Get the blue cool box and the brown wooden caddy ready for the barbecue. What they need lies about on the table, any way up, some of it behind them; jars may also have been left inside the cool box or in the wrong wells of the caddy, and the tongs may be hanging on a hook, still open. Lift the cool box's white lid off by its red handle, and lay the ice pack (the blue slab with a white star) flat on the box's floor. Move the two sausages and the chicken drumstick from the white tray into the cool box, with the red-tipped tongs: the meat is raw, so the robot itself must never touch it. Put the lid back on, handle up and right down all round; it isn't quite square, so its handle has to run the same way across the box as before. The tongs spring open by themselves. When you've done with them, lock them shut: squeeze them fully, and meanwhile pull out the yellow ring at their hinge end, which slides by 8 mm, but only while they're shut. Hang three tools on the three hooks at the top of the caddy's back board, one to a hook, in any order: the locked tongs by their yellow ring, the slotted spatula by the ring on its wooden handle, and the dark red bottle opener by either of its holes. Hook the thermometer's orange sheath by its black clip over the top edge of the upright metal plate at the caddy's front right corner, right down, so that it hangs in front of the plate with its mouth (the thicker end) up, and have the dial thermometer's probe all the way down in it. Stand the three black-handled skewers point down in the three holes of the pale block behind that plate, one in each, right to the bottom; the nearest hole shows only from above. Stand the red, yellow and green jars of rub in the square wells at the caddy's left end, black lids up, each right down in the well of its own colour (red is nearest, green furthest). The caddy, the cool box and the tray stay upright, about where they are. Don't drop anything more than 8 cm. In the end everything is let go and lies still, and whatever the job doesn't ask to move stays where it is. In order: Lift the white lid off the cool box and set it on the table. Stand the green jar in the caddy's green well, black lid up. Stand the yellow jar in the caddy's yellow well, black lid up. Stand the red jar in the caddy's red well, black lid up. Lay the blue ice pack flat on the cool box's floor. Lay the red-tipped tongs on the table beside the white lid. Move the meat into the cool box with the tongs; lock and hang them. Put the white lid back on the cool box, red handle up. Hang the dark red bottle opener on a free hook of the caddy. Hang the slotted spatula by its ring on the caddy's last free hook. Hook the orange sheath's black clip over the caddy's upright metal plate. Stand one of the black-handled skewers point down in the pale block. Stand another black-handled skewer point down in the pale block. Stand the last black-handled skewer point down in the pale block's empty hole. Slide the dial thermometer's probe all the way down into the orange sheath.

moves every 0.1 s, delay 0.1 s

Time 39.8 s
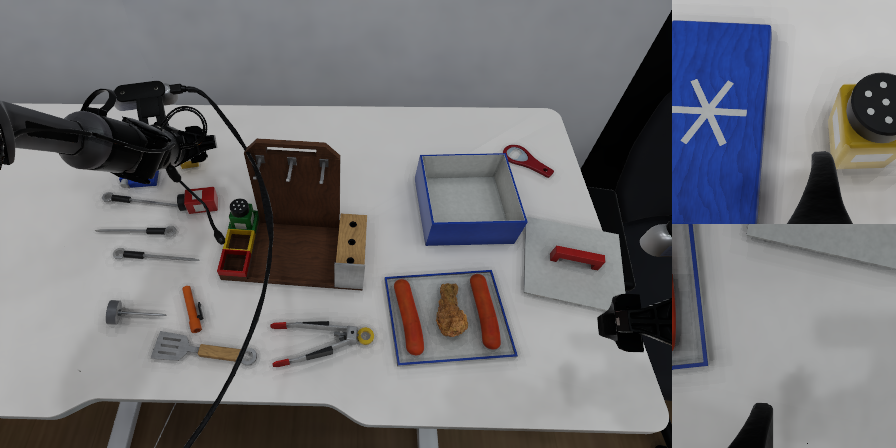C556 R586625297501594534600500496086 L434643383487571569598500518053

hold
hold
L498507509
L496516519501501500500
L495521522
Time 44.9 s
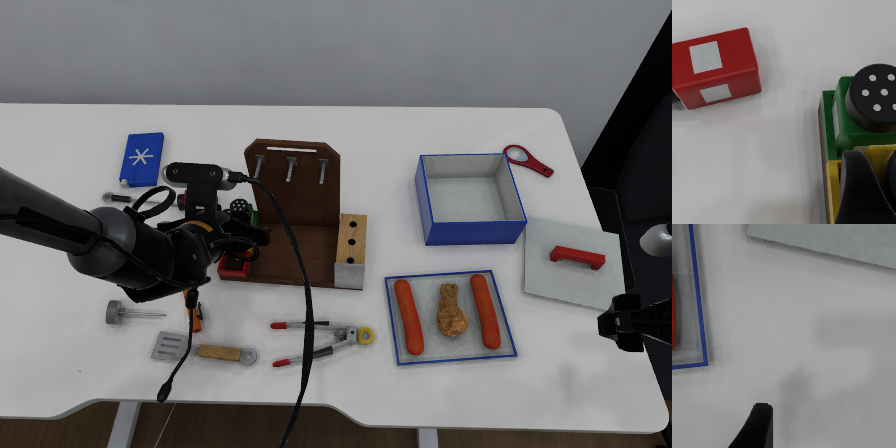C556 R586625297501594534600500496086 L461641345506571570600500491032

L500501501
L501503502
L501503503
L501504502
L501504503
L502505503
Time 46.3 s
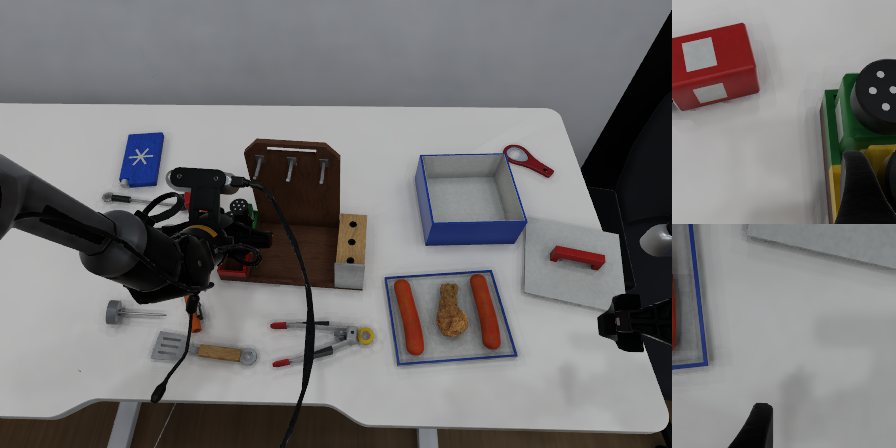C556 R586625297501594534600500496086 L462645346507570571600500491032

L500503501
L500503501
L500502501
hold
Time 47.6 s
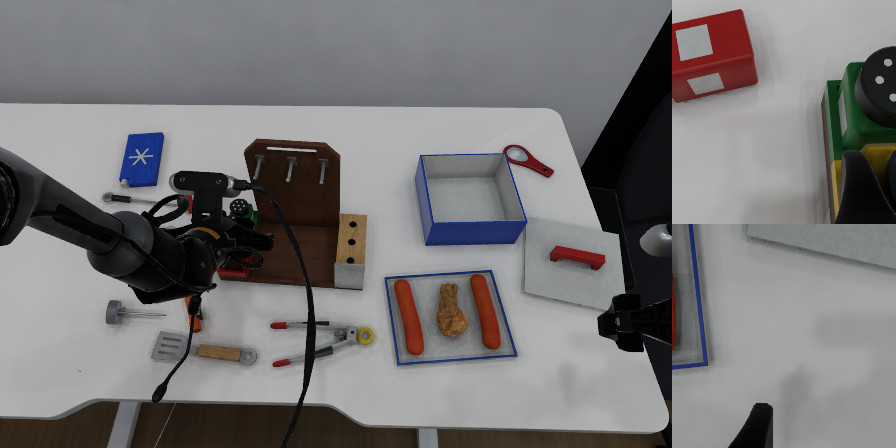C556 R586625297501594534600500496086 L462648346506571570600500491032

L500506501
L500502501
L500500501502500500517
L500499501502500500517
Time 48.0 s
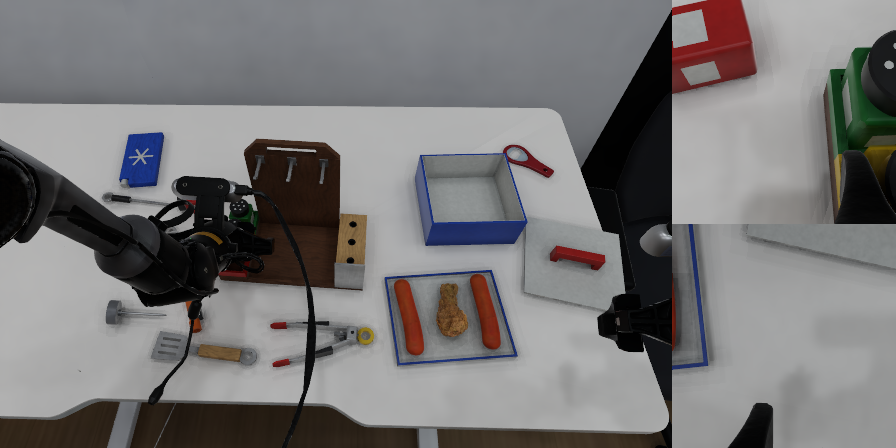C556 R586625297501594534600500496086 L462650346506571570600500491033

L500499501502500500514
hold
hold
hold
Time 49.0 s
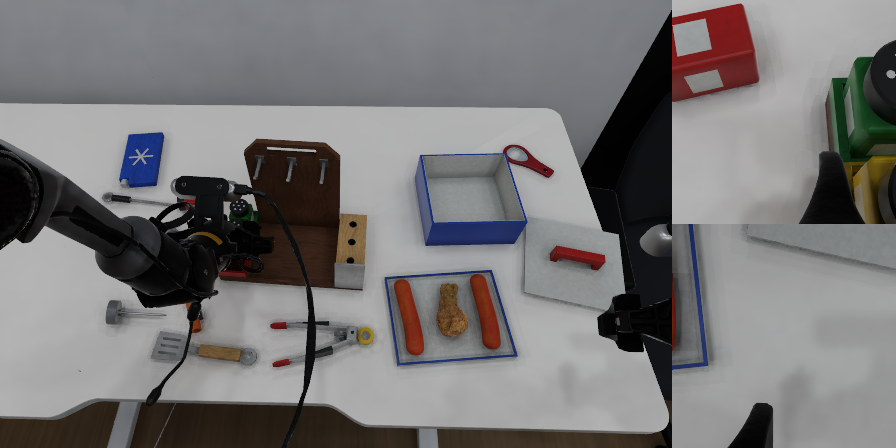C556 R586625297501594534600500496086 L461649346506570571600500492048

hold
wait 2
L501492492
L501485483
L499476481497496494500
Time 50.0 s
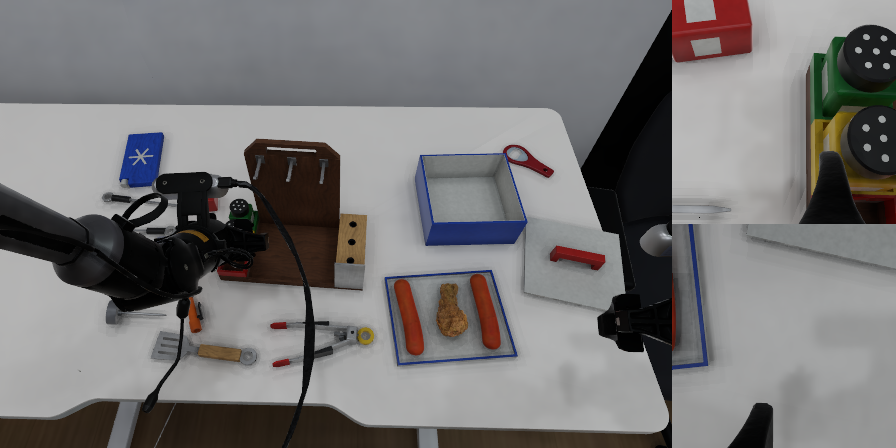C556 R586625297501594534600500496086 L461642339510575566599487500048

L494491506481478470500
L494487508481478471500
L491486507480477472500
L489486508479477474500
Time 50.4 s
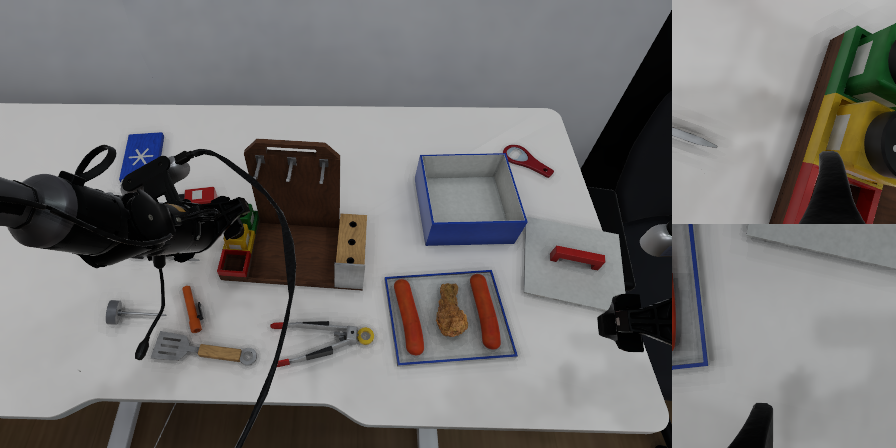C556 R586625297501594534600500496086 L458641341519584551586461532048

L487487509478477475500
L484488512478475476506
L482489514477475477506
L479494516476476478500
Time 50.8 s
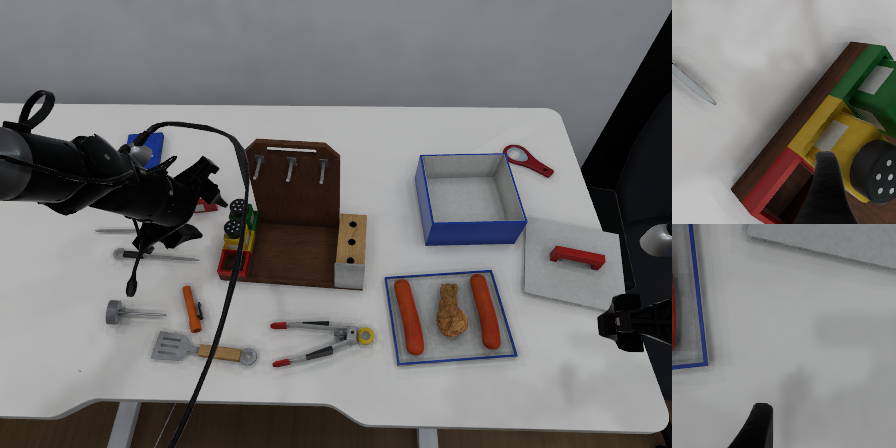C556 R586625297501594534600500496086 L453637344529588537561453564052

L477498517475477478500
L474501521475477477500
L472503523475478477500
L469505525476478475500
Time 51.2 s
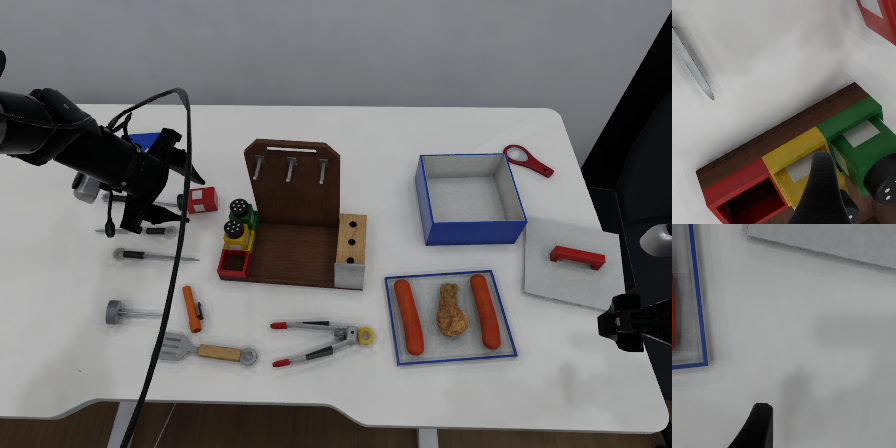C556 R586625297501594534600500496086 L445638352541589523530464588053

L466506525476478474500
L463507523477479472500
L461508520478480471500
L480510513484487478500
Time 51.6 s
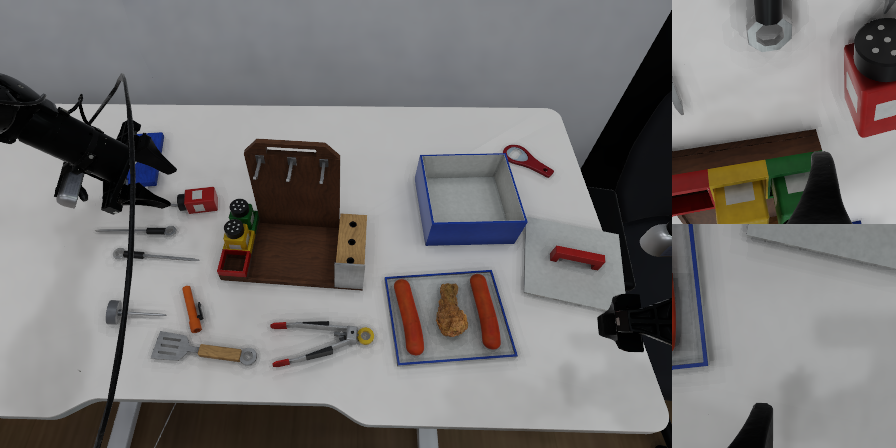C556 R586625297501594534600500496086 L433643362558580512498486599053

L499511507490492485500
L509504503496498491500
L509497502499500494500
L506492502500501496500
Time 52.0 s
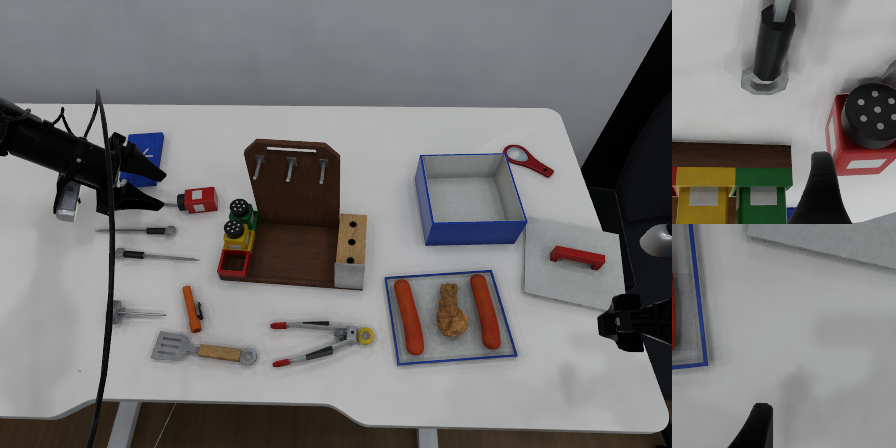C556 R586625297501594534600500496086 L429649364567573510486500599053

L504491502501501497500
L504491502501501497500
L504492501501501497500
L503493501
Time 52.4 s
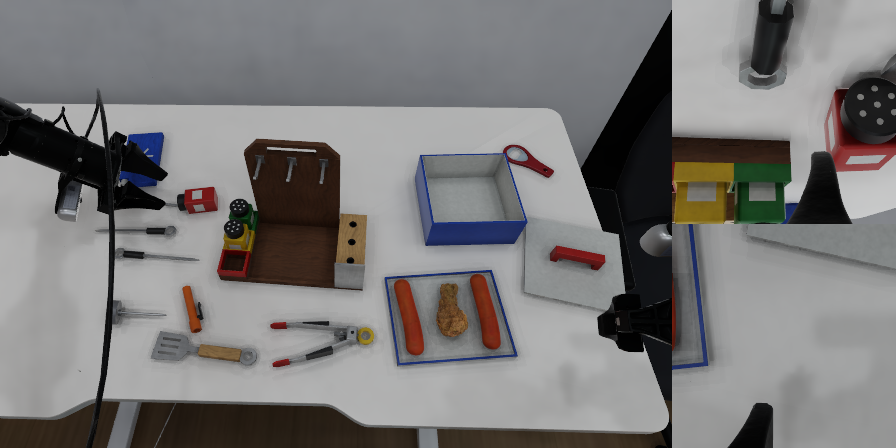C556 R586625297501594534600500496086 L430648364568572510486500599053

L502495501
L501497501
L500498501
hold
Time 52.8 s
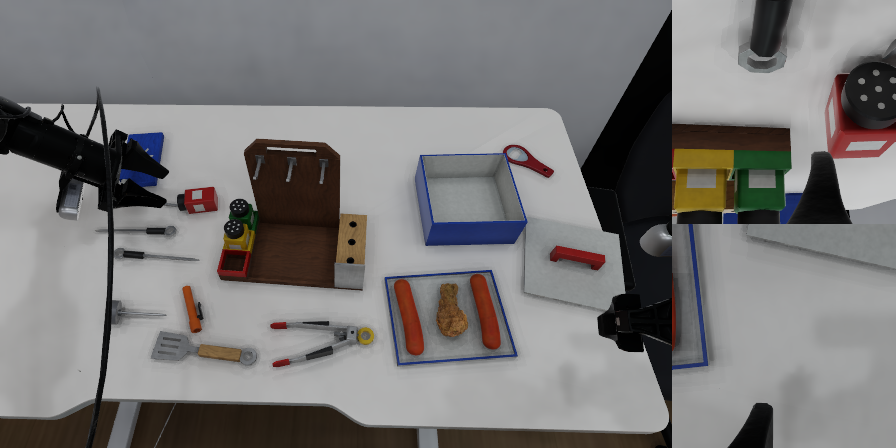C556 R586625297501594534600500496086 L430647364570571510486500599053

hold
L509508502
L518516503500499500500
L523522504
L522527503
L517525500
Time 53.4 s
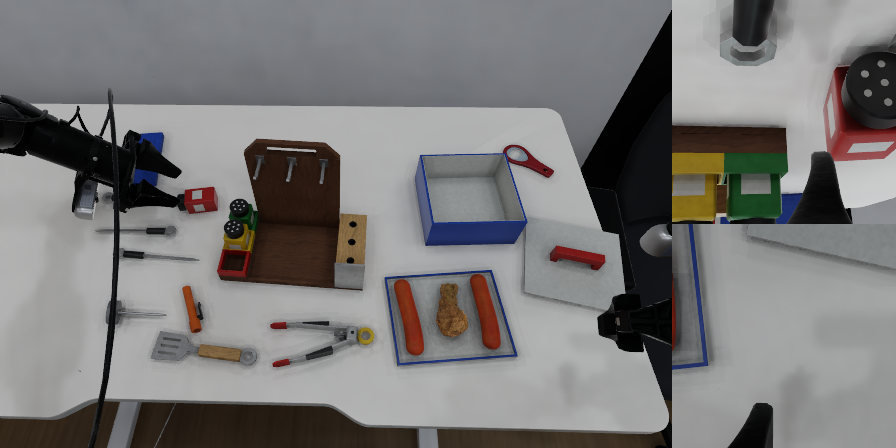C556 R586625297501594534600500496086 L436650366570570510487499599053

L512522500
L506516499
L502511498
L500508498
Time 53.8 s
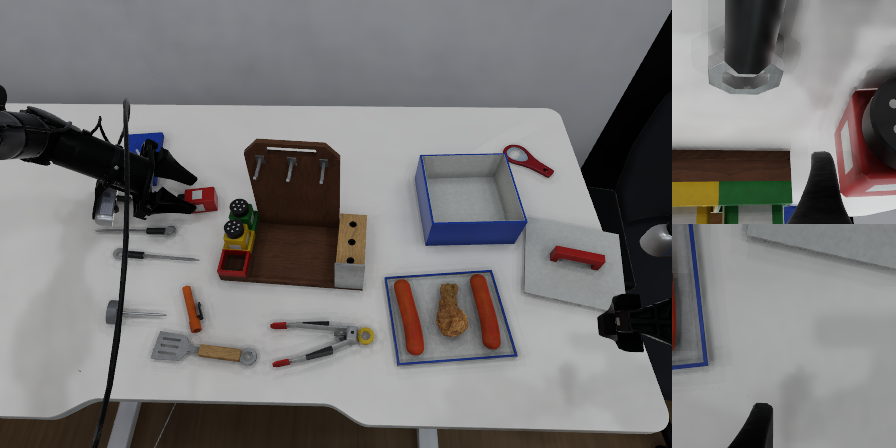C556 R586625297501594534600500496086 L440654366570570510486499599053

L499508498
L499508498
L499508498
L499507498499499501460
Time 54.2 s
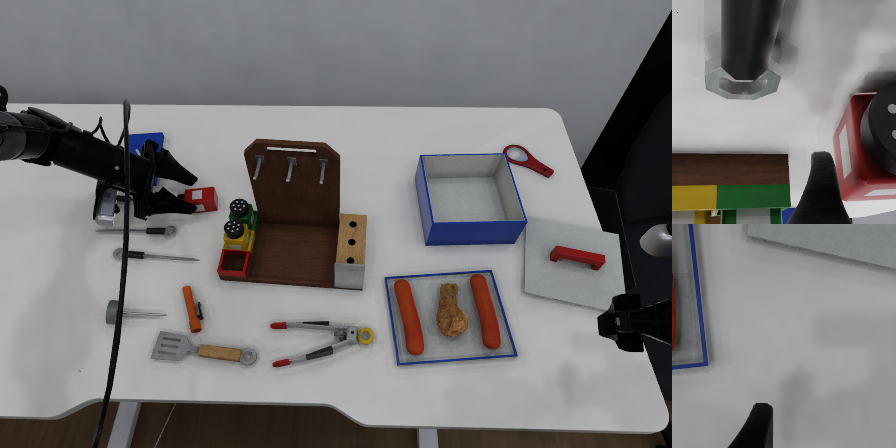C556 R586625297501594534600500496086 L440655366570571511486499599053

L500504498499500501460
L500502499499500500461
L500501499499500500469
L500501499500500500469
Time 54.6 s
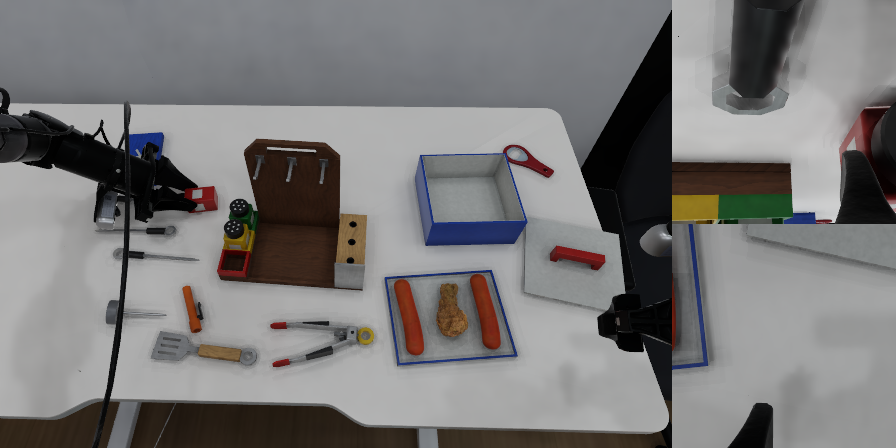C556 R586625297501594534600500496086 L440656366570571510486500599032

L500501499500500500469
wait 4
L500496499
L500492499
L500485499
L500479500
L503461500506504505490
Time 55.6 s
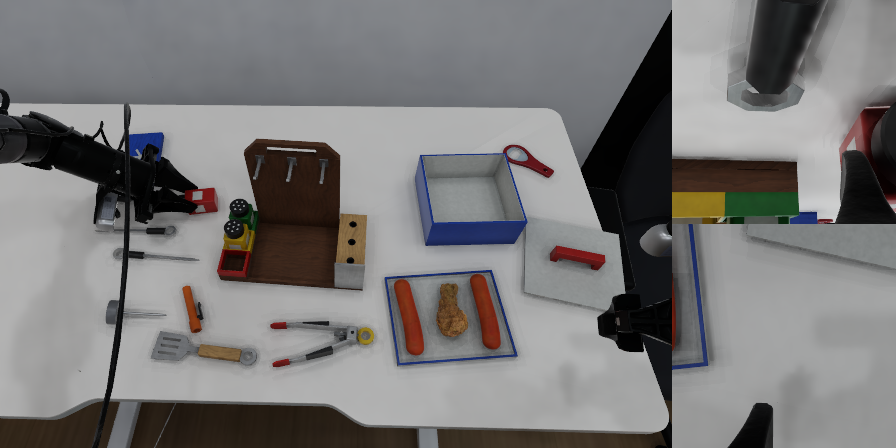C556 R586625297501594534600500496086 L440655365570571510485501599032

L506445500513507508490
L511444495521512514490
L512451492528516518490
L511461488530519521490
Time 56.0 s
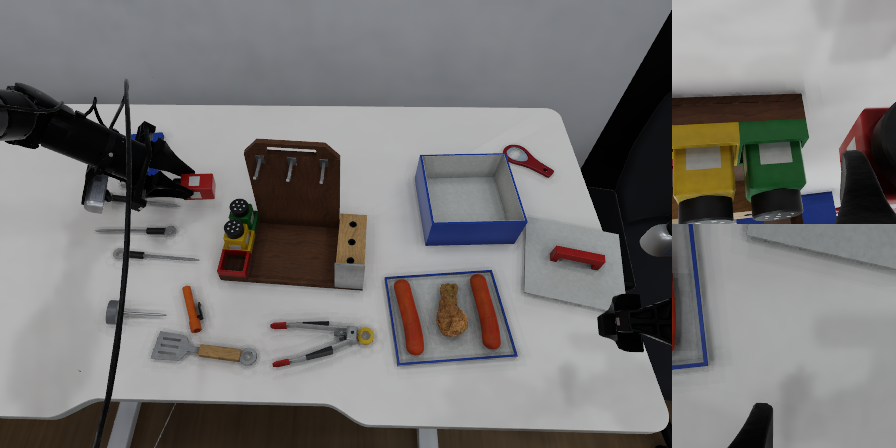C556 R586625297501594534600500496086 L443642363564576514494487599032

L510466485531520523490
L508470483530521524490
L508473482530522524490
L508477480529523524490
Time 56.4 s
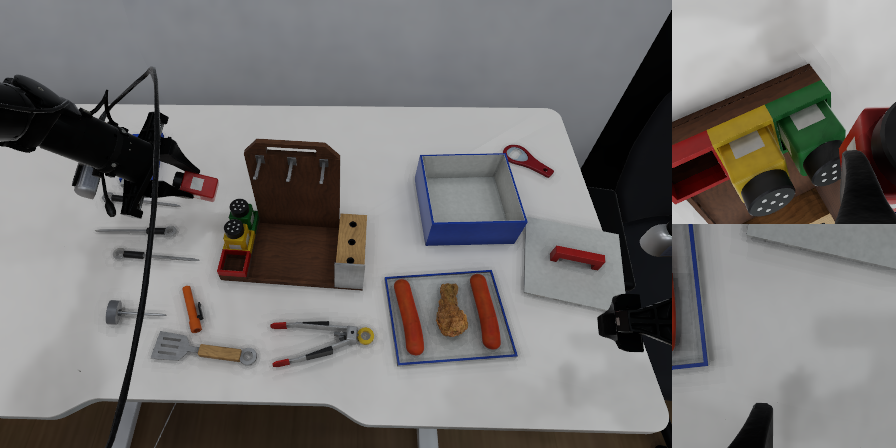C556 R586625297501594534600500496086 L447633355550583526523459588032

L509480479528523524490
L509483478527524525490
L509485477526524525490
L508489478525524525490
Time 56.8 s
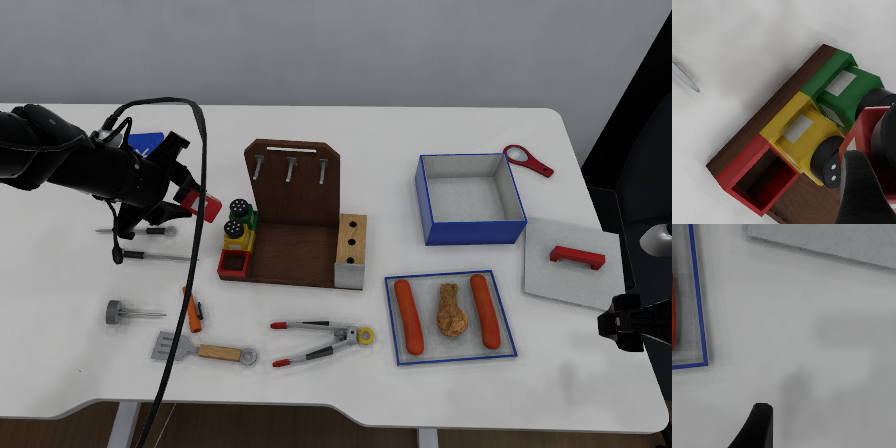C556 R586625297501594534600500496086 L450630344537585537558448563032

L508492478524524525490
L508495483523523527490
L508496486522522528490
L511499493522521529490
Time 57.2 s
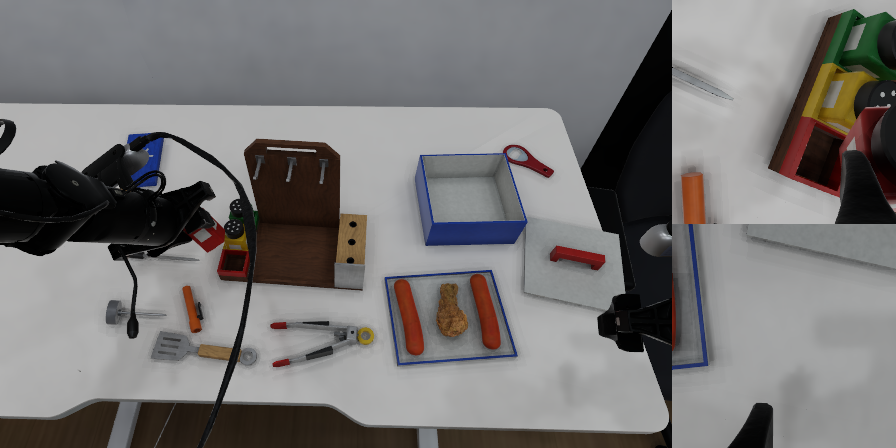C556 R586625297501594534600500496086 L454631334525584548586458530032

L514501497522520529490
L517506501522518530490
L517513502522516530490
L510518506516510520490
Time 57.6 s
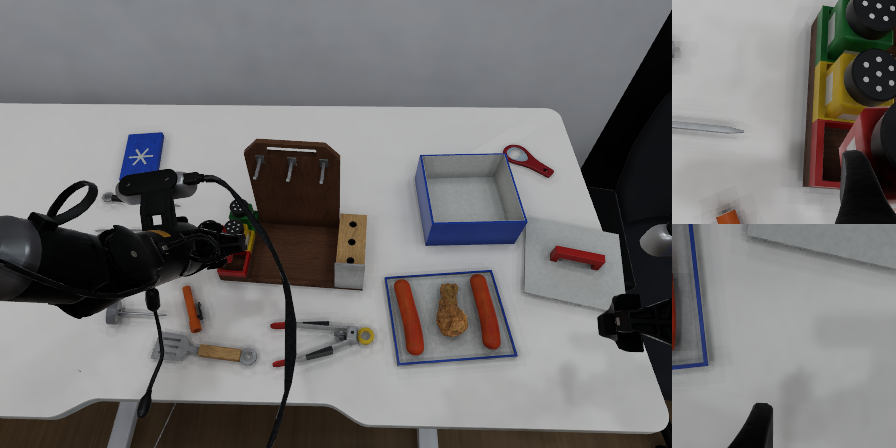C556 R586625297501594534600500496086 L459635330512578562599486499032

L504520509510504510490
L502510510506501502490
L504501508504501499490
L504495507504500499490
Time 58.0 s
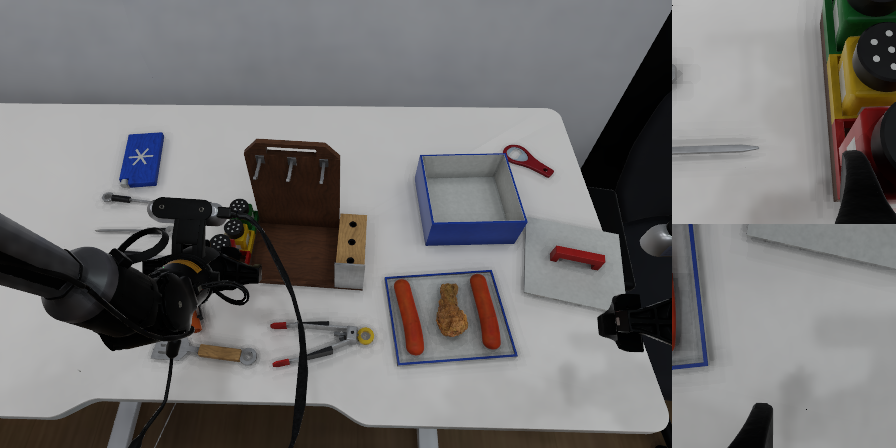C556 R586625297501594534600500496086 L459643331505574568600501492032

L503494506503500499490
L502494506503500499490
L502494506503500499490
L502495506503499499490
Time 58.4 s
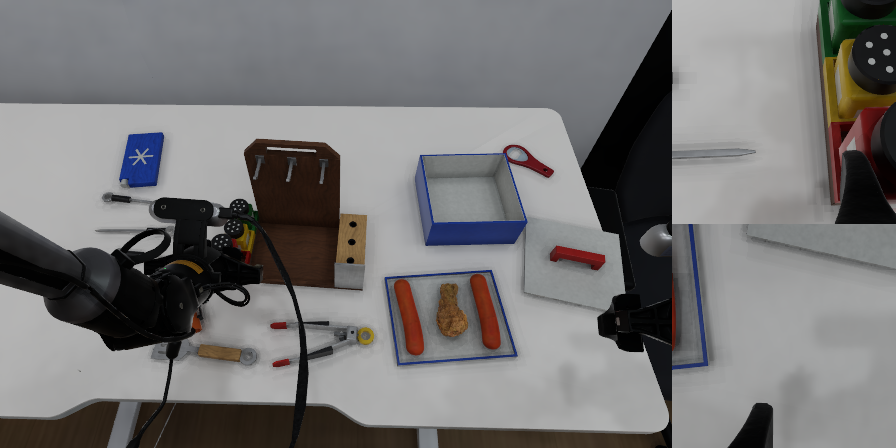C556 R586625297501594534600500496086 L460642331506573568600501491032

L502496505
L502497504
L502498502
L501499501
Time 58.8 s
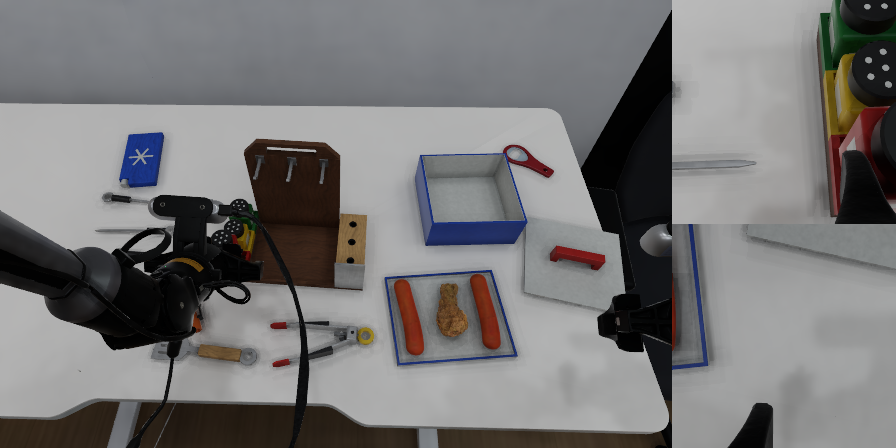C556 R586625297501594534600500496086 L460642332505572570600501492032

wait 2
L502502500501501499490
L504506500
L503508500
L501509500
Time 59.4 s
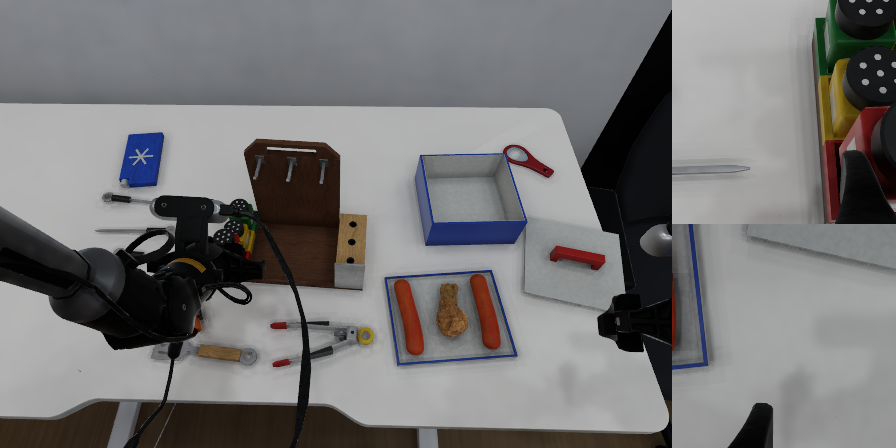C556 R586625297501594534600500496086 L461642332506571570600499492032

L500507501
L499506502
L499506502
L498506503
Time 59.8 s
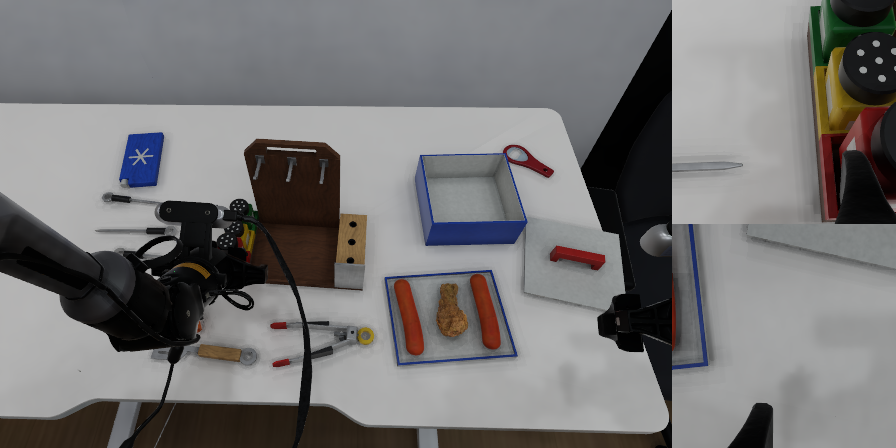C556 R586625297501594534600500496086 L461644332507571570600499491032

L498505502
L498504501
L499502500
hold
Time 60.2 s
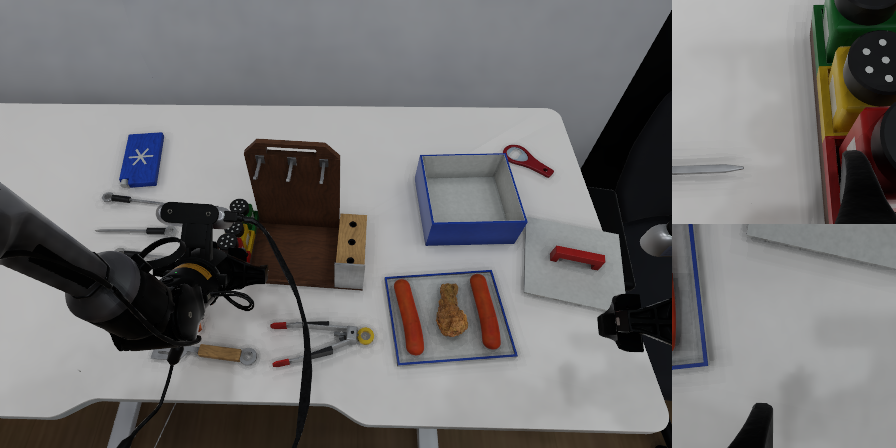C556 R586625297501594534600500496086 L461645333507570571600500491032

hold
L499501500
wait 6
L500507500
L500512500
L500512500
L500509501
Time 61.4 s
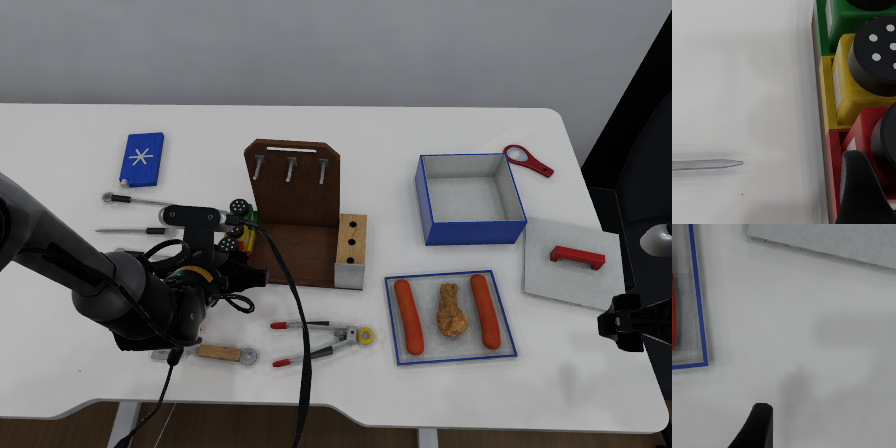C556 R586625297501594534600500496086 L461648333507571570600500490032

L500505501
L499502501
L499499501501499500517
L499499501501499500517
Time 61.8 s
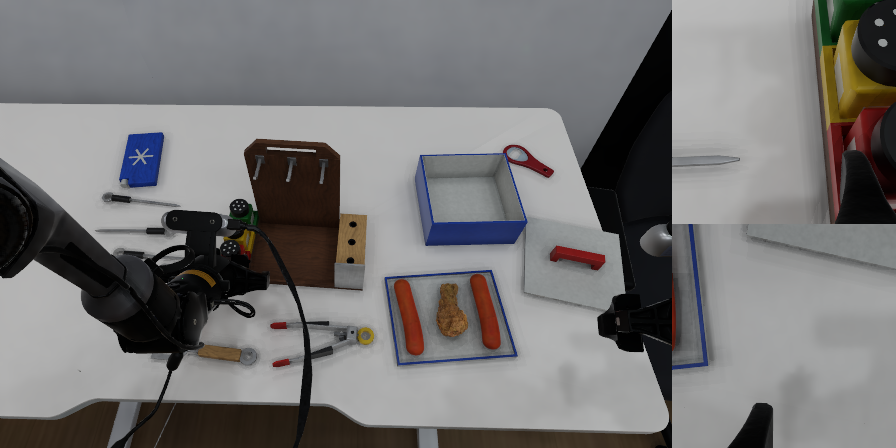C556 R586625297501594534600500496086 L461650333507571570600500490033

L499500501501499500514
hold
hold
hold
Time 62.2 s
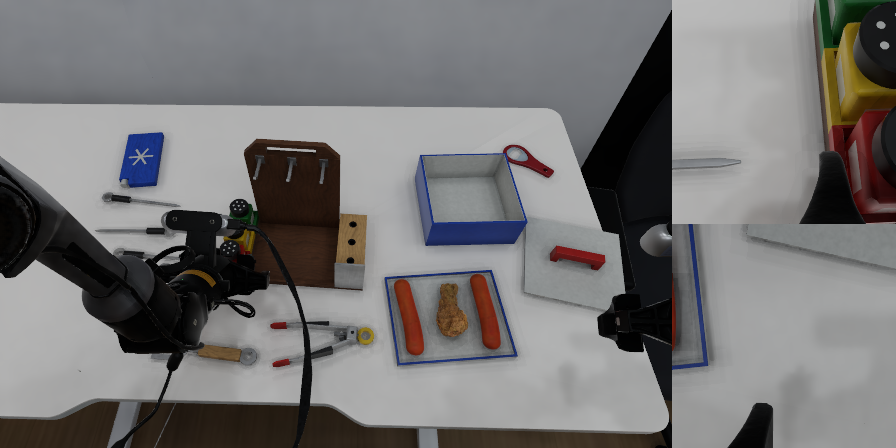C556 R586625297501594534600500496086 L461650333507571570600500491048

hold
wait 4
L501492491
L501485483
L495471484497501495500
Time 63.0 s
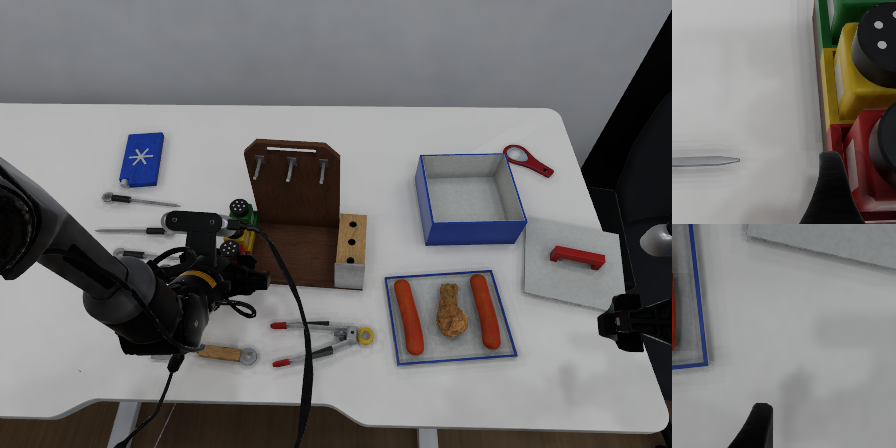C556 R586625297501594534600500496086 L461649332507570571600499492048

L489461490493501491500
L473465503490501489500
L460473513487501490500
L446483521487500495500
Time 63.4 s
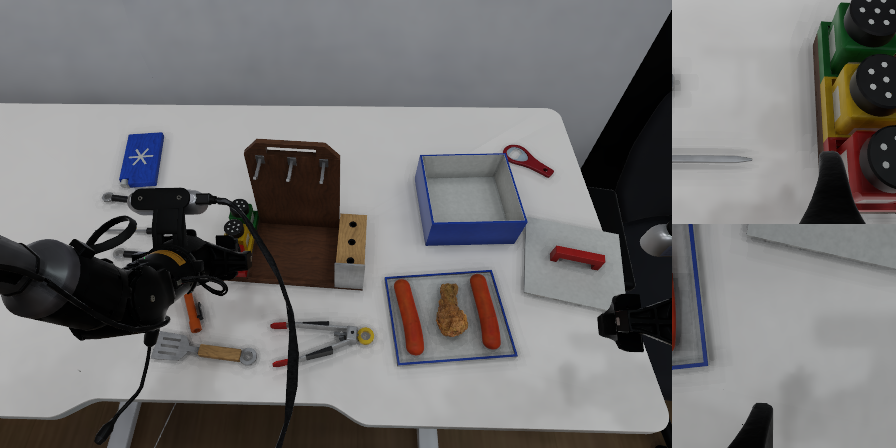C556 R586625297501594534600500496086 L456637333513573567599488494048

L440486526488499500500
L440491535490498504500
L441494541491497507500
L447501550492497508538
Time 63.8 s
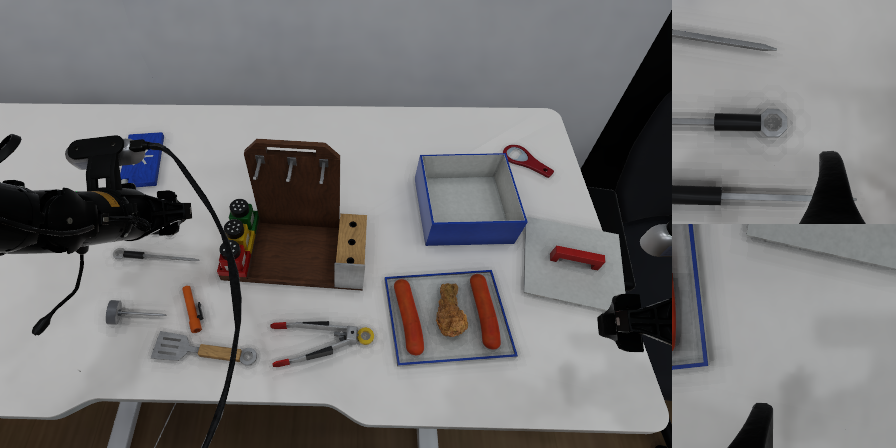C556 R586625297501594534600500496086 L438633344512580558599485500048

L452510553492497508538
L456517555493497508523
L457521555494497508505
L459524549494496507500
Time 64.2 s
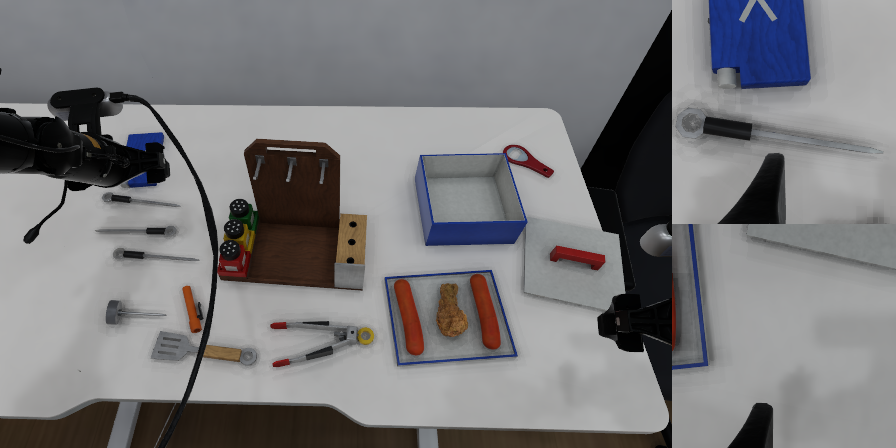C556 R586625297501594534600500496086 L423635365503584554600493505085

L461526542495496506500
L472526528496497504500
L481525518497499503500
L490516507497500502500
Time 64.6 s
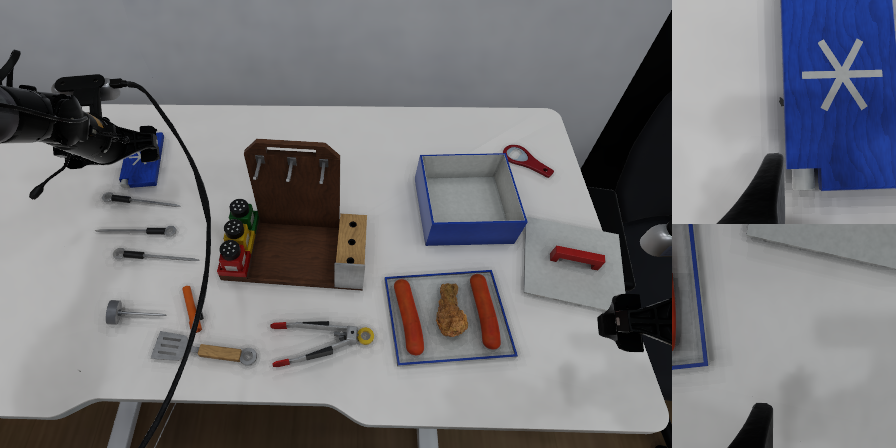C556 R586625297501594534600500496086 L414644380497586552599498510085

L493507501
L494501499
L494499498
L494500498
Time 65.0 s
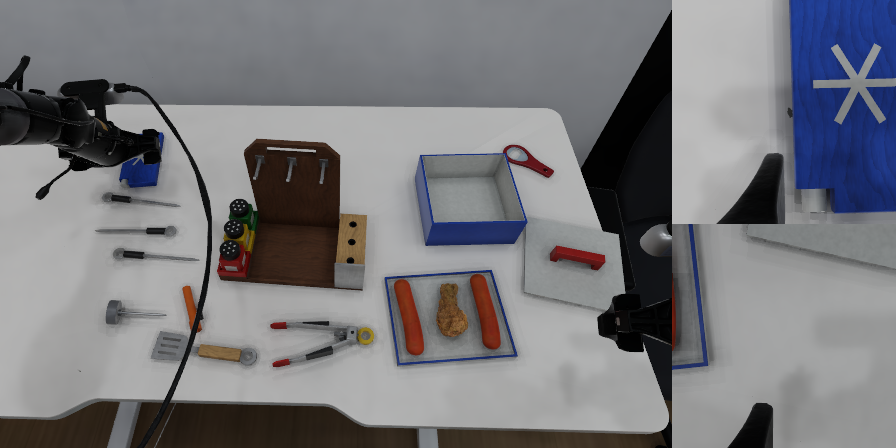C556 R586625297501594534600500496086 L413647381496586551599498510085

L494500497
L495500498
L498500499
L499499500
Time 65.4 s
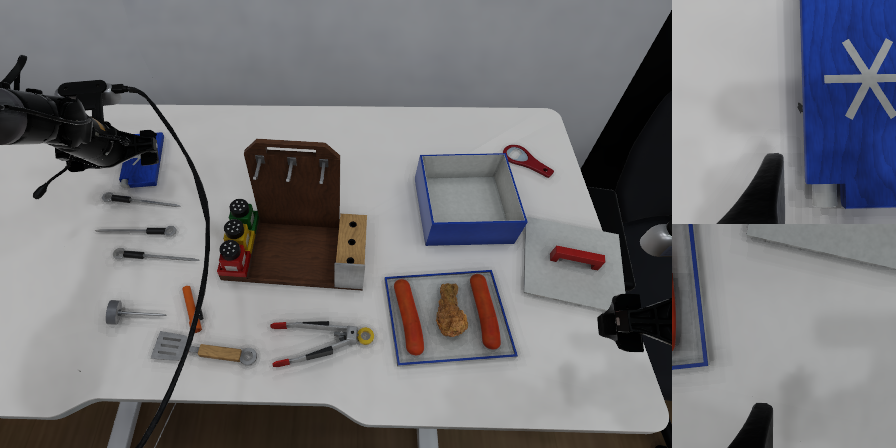C556 R586625297501594534600500496086 L412648381496587549599499511085

hold
hold
L499510507
L498521513
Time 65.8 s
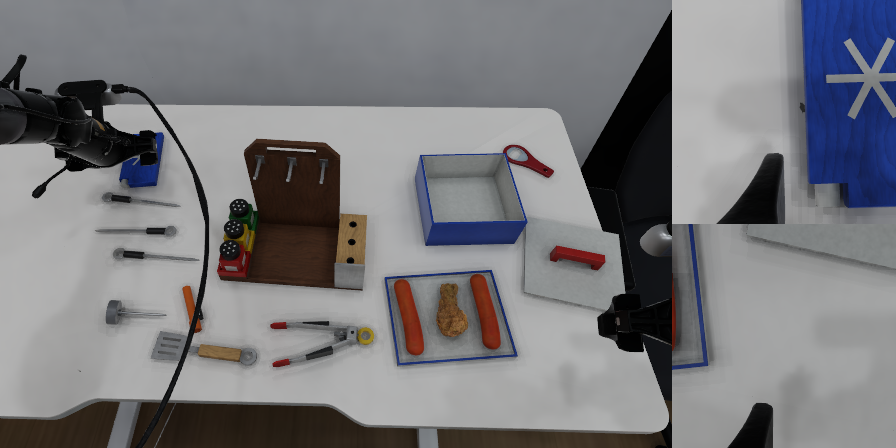C556 R586625297501594534600500496086 L412648381495587549600500510085

L498527515
L498528515
L499521513
L499515512
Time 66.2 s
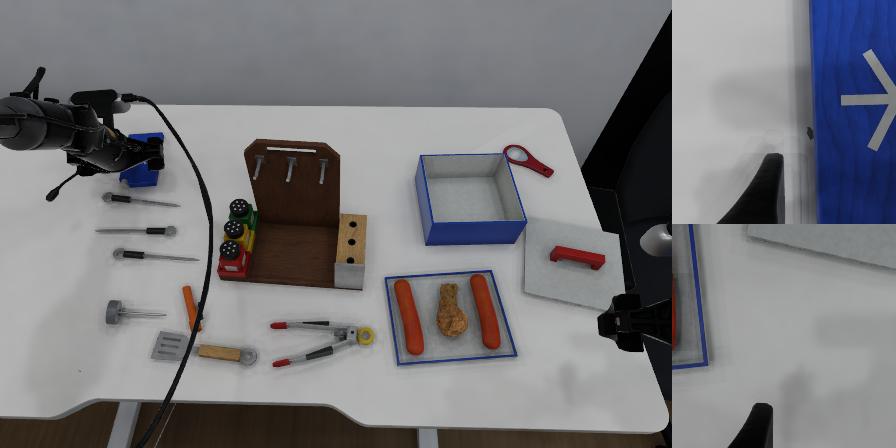C556 R586625297501594534600500496086 L411656385495588548599500510085

L500508508
L500503506
L500500504
L500499504
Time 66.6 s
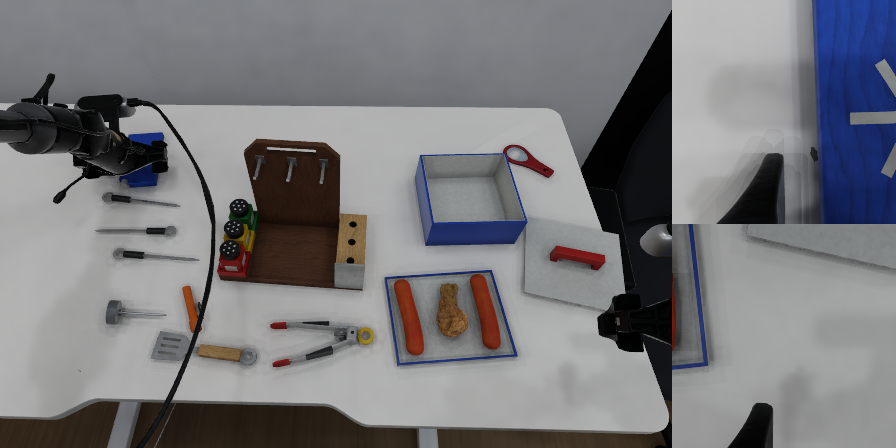C556 R586625297501594534600500496086 L411660387495588548599500510085

L500499503
L500500503
L500500502502500500460
L500500501501500500460
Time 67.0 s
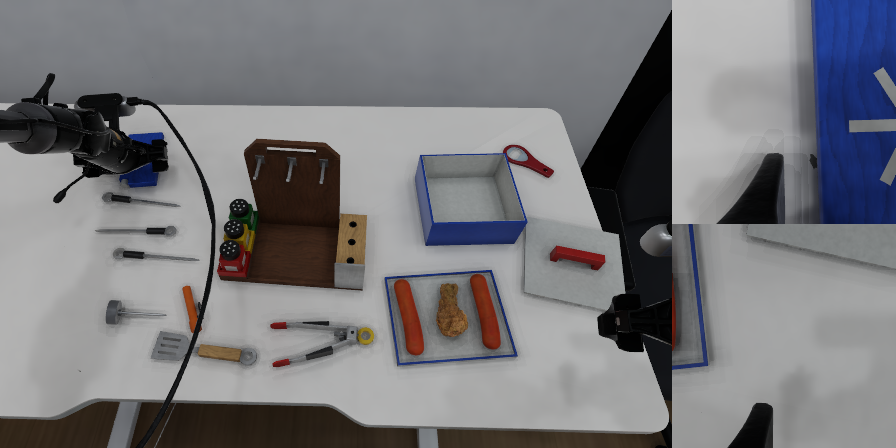C556 R586625297501594534600500496086 L411659387495587549600500510078

L500500500501500500460
L500501499500500500460
L500501499500500500460
L500501499500500500460
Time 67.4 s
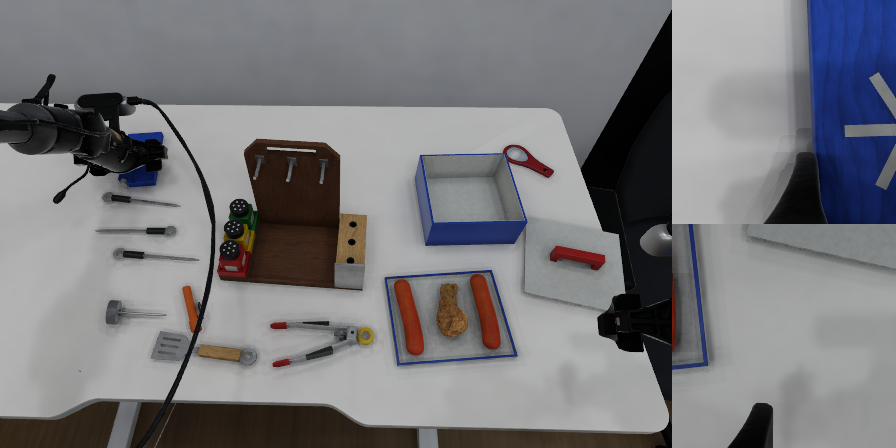C556 R586625297501594534600500496086 L411659388495587550600500509064

hold
hold
hold
hold
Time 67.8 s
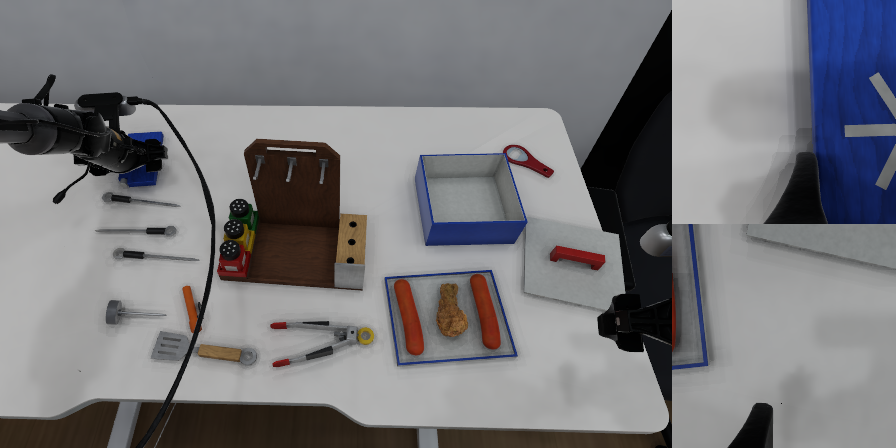C556 R586625297501594534600500496086 L411659388495586550600500509064

L502489499
L503477500
R486495500496507510500 L511461491497496495490
R472490500492514519500 L519447484495492489490
R460490499487519526500 L536448471491485481490
